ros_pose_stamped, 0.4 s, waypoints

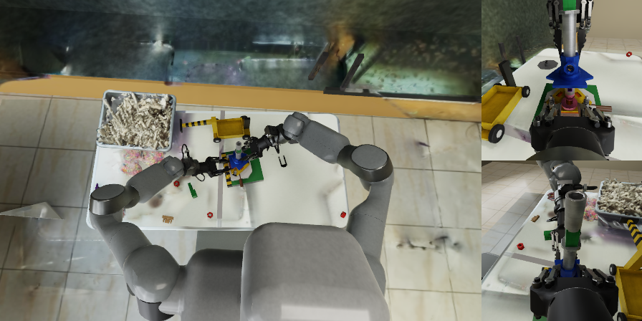R 490 59 172, -22 68 -70, 95 30 0, 33. L 478 98 80, 28 -83 -49, -95 -32 0, 35. Camera 70 47 1388, 32 0 -95, 5 -100 1
right_pose: {position: {x: 0.4903, y: 0.0586, z: 0.1715}, orientation: {x: -0.543, y: -0.745, z: -0.230, w: 0.313}}
right_gripper: {position: 0.0329}
left_pose: {position: {x: 0.4778, y: 0.0979, z: 0.0799}, orientation: {x: 0.700, y: -0.505, z: 0.410, w: 0.294}}
left_gripper: {position: 0.0354}

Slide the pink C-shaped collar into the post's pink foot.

right_pose: {position: {x: 0.4903, y: 0.0586, z: 0.1715}, orientation: {x: -0.543, y: -0.744, z: -0.230, w: 0.313}}
right_gripper: {position: 0.0000}
left_pose: {position: {x: 0.4801, y: 0.0857, z: 0.0798}, orientation: {x: 0.699, y: -0.505, z: 0.411, w: 0.296}}
left_gripper: {position: 0.0004}
